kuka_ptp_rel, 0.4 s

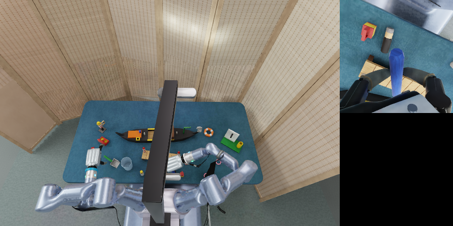R joints 28 -88 61 -101 -55 -56 -100, 201 -56 130, 11 6 -99, -41 91 0, 17, tips 3 78 130, 5 120 137, -7 87 84, -25 86 81, -44 91 80. L joints 5 -67 -2 -112 87 91 23, 274 377 172, 46 -27 -85, 89 20 42, 98, tips -1 38 136, -2 153 144, 11 83 87, 29 83 82, 48 89 80. Camera -164 -31 1333, 55 0 -83, 2 -100 2

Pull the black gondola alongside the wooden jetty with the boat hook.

R: PTP_REL {A1 -0.27, A2 0.25, A3 0.04, A4 -0.03, A5 0.27, A6 -1.10, A7 -0.81}
R: GRIP(0.0)
